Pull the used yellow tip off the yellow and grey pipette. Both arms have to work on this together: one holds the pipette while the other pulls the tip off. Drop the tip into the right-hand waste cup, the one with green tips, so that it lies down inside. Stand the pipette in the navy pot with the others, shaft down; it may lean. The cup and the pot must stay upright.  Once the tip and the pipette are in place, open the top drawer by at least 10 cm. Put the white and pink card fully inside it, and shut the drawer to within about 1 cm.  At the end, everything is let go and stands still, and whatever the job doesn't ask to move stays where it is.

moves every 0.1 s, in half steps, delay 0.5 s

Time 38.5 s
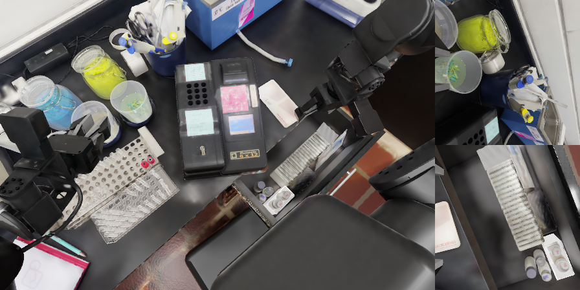C571 R562653332492600498408492461091e615539305 L433621310510550586599500488031e418623192

R490500506
R495500502
R497500501
R499498502
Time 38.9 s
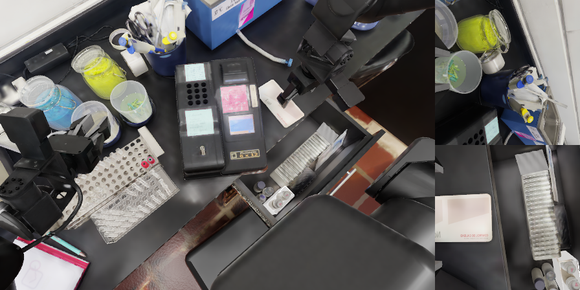C571 R553651342499600500417499445091e604542314 L433621310510550586599500488031e418623192

hold
R496508503
R495518504
R492542509
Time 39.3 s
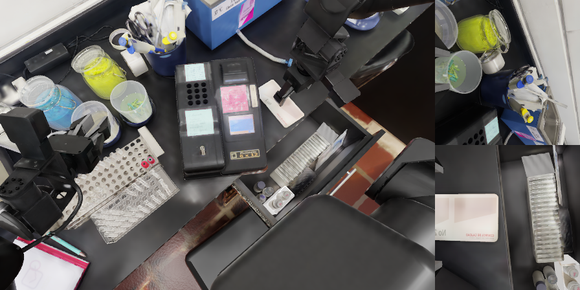C571 R552651342500600500418500443091e602543316 L433621310510550586599500488031e418623192

R489562512
R491568508
R494564506496502500500
R496554503
R500548500
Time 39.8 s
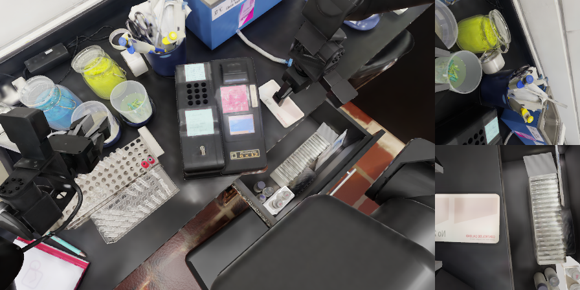C571 R551655344500600501418501443091e601545318 L433621310510550586599500488031e418623192

R499534497
R499522497
R497510501
hold
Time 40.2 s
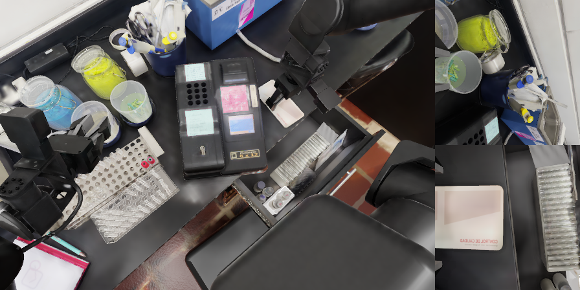C571 R550669346500600500417500444091e596551324 L433621310510550586599500488031e418623192

hold
hold
hold
R500504500
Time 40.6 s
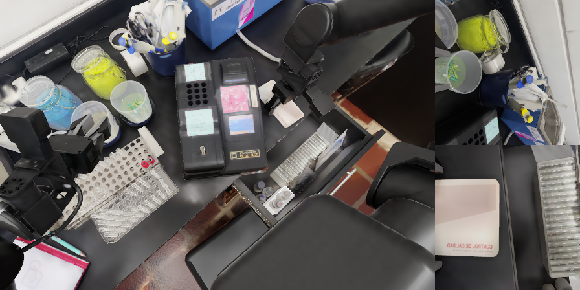C571 R550673346500600499417500444091e595554325 L433621310510550586599500488031e418623192

R500506500
R500508500
R500510500
R500510500
R500500500
R500500500
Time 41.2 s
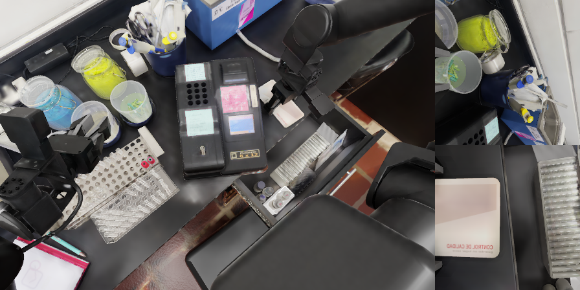C571 R550673346500600500417500444091e594554326 L433621310510550586599500488031e418623192

hold
hold
R501498498
R501494498
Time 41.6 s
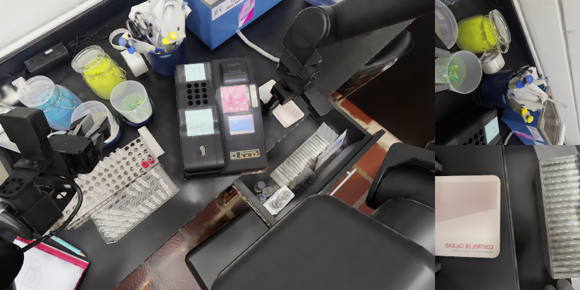C571 R549674346500600500417499443094e594555326 L433621310510550586599500488031e418623192

R501494498500500500495
R501496498500498500495
R501498498500500500492
R501498498500500500492
R501500498500500500492
R501502498498500499492
R502502497498500499492
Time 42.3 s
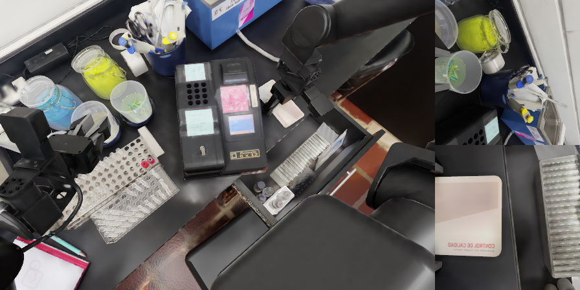C571 R549673346500600500418500443089e594554326 L433621310510550586599500488031e418623192

R502502497500500500492
R503502495500500500492
R505504496498500499492
R505504496498500499495
